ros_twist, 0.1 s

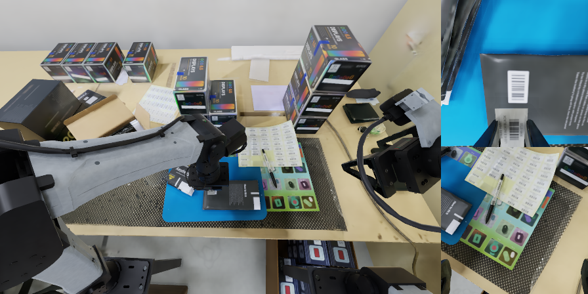R 229 -252 264, 48 30 -83, 53 -85 0, 97. L 229 59 57, -6 0 -100, 4 -100 0, 20. Camera 61 11 560, 52 4 -85, 4 -100 -2

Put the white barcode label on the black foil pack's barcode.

right_twist: {linear: {x: 0.000, y: 0.000, z: 0.000}, angular: {x: 0.00, y: 0.00, z: 0.00}}
right_gripper: {position: 0.098}
left_twist: {linear: {x: 0.008, y: -0.003, z: -0.028}, angular: {x: -0.01, y: -0.02, z: 0.00}}
left_gripper: {position: 0.018}
